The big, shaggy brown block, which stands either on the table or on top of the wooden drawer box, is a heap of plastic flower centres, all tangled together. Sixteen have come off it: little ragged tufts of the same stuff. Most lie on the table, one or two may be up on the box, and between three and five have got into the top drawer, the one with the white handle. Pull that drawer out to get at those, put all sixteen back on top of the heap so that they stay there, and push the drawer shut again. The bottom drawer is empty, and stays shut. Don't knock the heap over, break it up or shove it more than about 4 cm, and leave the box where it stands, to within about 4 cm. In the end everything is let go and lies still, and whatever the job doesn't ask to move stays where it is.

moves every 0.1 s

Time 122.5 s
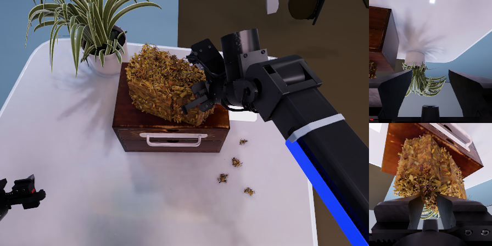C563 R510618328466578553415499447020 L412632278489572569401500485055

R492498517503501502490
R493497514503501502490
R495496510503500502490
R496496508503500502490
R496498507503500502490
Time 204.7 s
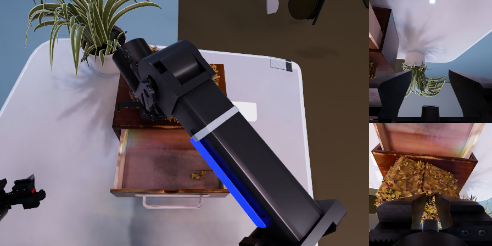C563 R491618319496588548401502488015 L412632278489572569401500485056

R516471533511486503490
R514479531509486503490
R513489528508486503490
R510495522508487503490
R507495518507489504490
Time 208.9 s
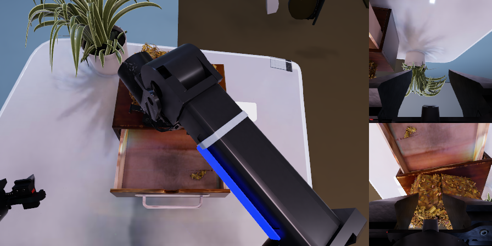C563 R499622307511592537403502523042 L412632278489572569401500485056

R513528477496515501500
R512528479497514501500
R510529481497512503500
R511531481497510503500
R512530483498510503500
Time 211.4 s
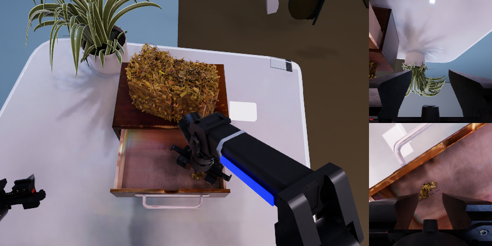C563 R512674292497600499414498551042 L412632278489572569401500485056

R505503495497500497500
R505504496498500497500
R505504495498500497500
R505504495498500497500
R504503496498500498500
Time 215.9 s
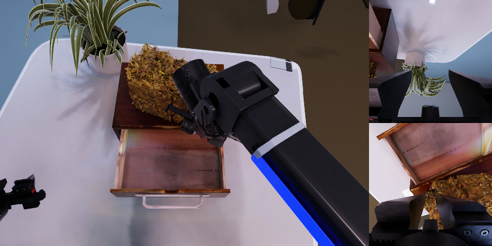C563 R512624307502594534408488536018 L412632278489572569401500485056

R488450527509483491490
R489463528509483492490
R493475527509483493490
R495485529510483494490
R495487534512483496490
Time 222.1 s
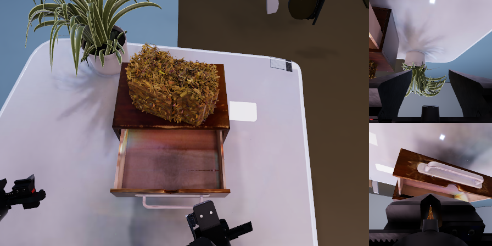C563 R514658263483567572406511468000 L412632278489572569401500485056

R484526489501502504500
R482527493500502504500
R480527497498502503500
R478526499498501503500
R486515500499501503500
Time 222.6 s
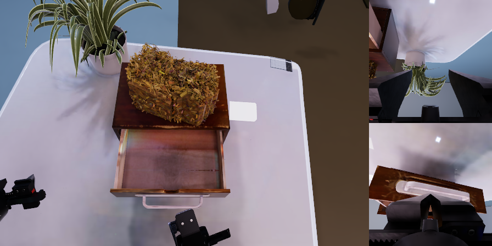C563 R504671260481568571406508467000 L412632278489572569401500485056

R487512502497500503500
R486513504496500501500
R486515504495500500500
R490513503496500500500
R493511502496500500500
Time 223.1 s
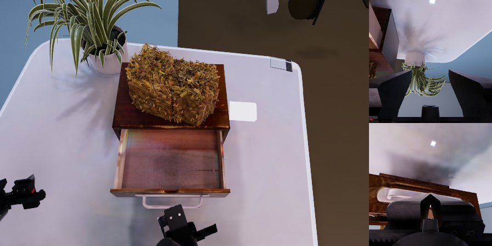C563 R497676262478572566406503466000 L412632278489572569401500485056

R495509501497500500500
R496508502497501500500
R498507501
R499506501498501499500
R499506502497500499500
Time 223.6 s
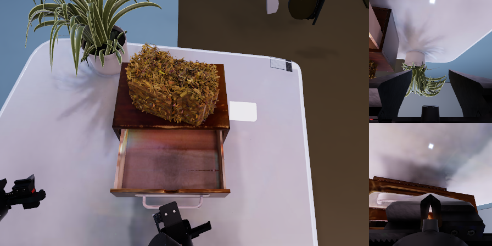C563 R494678263477573564406501465000 L412632278489572569401500485056

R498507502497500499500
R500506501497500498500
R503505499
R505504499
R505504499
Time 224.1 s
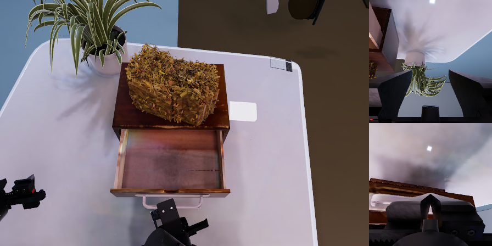C563 R493679264477575562406500465000 L412632278489572569401500485056

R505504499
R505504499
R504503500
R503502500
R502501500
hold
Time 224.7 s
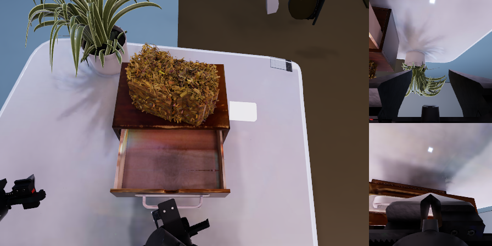C563 R494680264478576561406501465000 L412632278489572569401500485056

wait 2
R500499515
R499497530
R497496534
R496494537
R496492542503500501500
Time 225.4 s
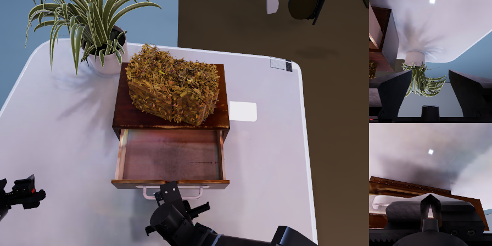C563 R495681275479578559406501465000 L412632278489572569401500485056

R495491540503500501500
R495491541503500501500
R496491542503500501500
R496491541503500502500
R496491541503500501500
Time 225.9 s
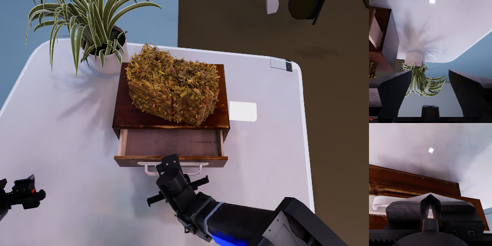C563 R494680292478578559406500465000 L412632278489572569401500485056

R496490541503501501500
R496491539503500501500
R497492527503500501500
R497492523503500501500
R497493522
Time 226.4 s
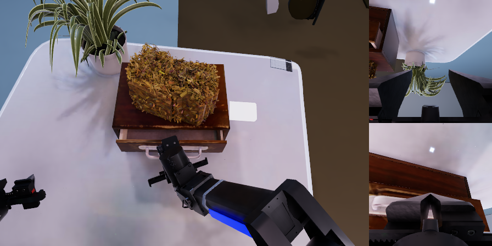C563 R494679304479578559406501465000 L412632278489572569401500485056

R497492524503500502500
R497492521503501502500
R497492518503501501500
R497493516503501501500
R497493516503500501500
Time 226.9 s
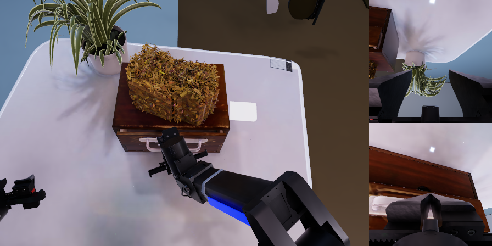C563 R494678310479578559406501465000 L412632278489572569401500485056

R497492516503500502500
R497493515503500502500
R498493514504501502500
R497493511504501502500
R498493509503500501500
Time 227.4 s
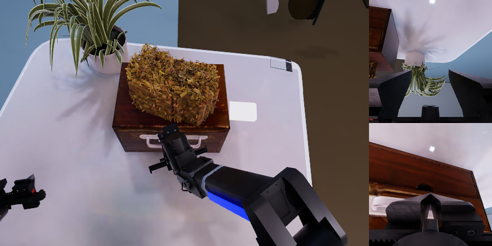C563 R494678312479578559406500465000 L412632278489572569401500485056

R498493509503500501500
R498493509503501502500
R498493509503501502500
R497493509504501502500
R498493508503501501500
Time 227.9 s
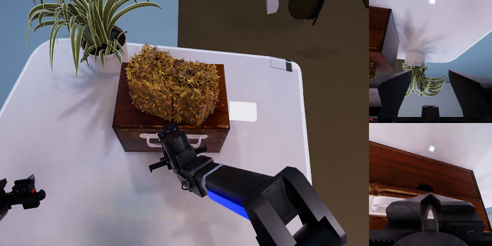C563 R494678313478578559406500465000 L412632278489572569401500485056

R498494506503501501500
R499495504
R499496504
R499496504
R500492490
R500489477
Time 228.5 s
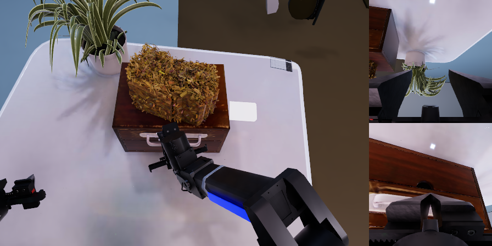C563 R494675312478575562406501466000 L412632278489572569401500485056

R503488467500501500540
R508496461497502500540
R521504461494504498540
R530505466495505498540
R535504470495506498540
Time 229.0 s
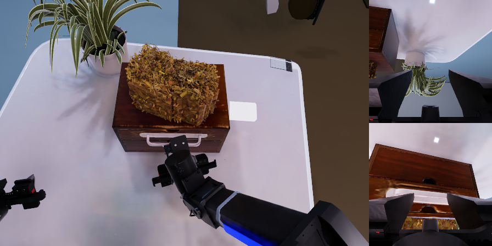C563 R501668301482572567404501473066 L412632278489572569401500485056

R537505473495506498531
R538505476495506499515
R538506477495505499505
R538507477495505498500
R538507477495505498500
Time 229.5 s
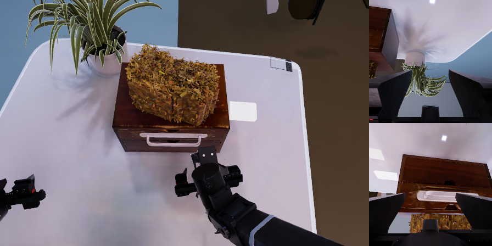C563 R518666294490571570401501485089 L412632278489572569401500485056

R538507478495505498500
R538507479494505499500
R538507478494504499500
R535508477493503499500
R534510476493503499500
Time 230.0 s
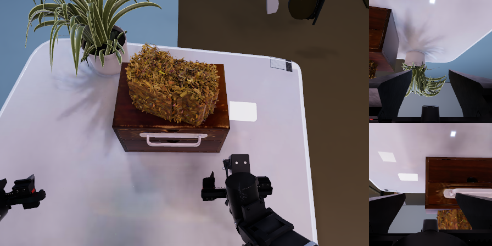C563 R536662289499569572400500498089 L412632278489572569401500485056

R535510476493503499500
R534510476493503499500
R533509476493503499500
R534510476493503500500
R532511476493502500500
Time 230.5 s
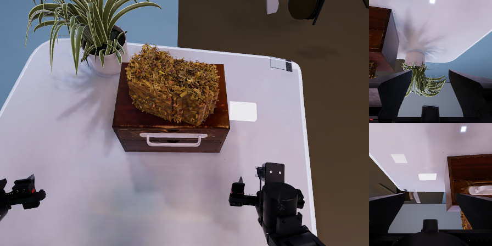C563 R554660283508568573401501511089 L412632278489572569401500485056

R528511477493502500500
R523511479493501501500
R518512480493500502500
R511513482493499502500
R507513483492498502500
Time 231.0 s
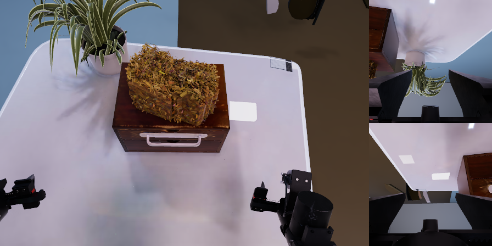C563 R567659279514567572402501518089 L412632278489572569401500485056

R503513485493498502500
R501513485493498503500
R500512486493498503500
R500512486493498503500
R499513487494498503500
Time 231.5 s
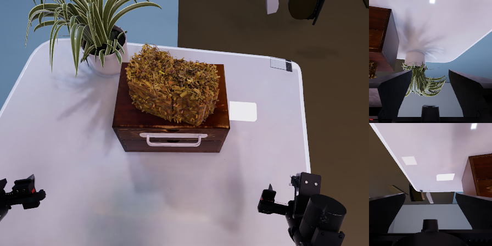C563 R571659278516568571402502521089 L412632278489572569401500485056

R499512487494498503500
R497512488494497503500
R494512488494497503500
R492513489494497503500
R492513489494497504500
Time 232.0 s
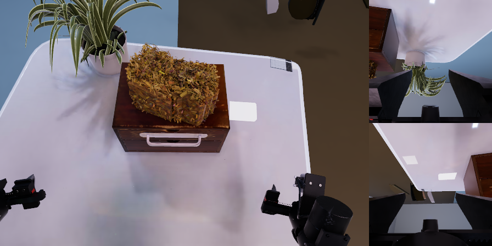C563 R573658277517568572402502521089 L412632278489572569401500485056

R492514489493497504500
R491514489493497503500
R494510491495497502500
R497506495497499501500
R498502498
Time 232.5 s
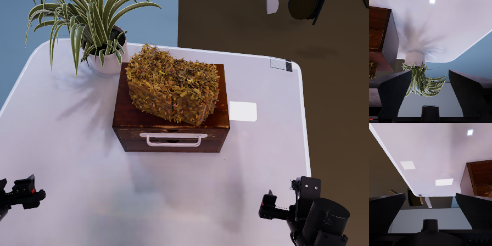C563 R571661275513572568402500518089 L412632278489572569401500485056

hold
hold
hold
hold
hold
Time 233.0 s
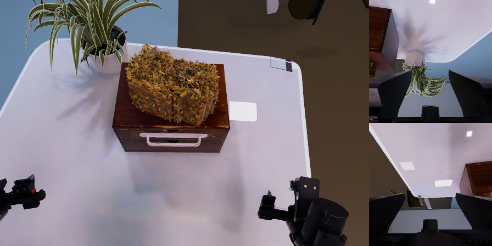C563 R570662274513572568402500518089 L412632278489572569401500485056

hold
hold
hold
hold
hold
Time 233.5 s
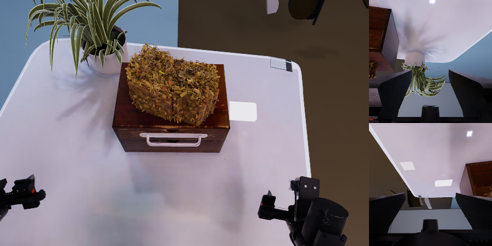C563 R571662274513572568402500518089 L412632278489572569401500485056

hold
hold
hold
hold
hold
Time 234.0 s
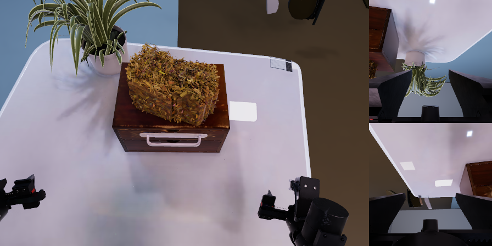C563 R571662274513572568402500518089 L412632278489572569401500485056

done
